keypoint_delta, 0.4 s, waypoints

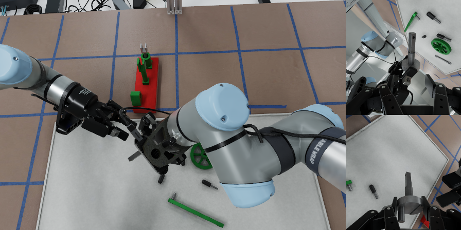R -80 614 188, -49 87 8, -60 -40 69, 46. L -132 588 219, 85 26 -46, 17 68 71, 60. Camera 792, -3 91 41, 100 4 0

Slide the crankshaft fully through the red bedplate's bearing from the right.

R500500500476483528525515472 L493494504500497495501503502
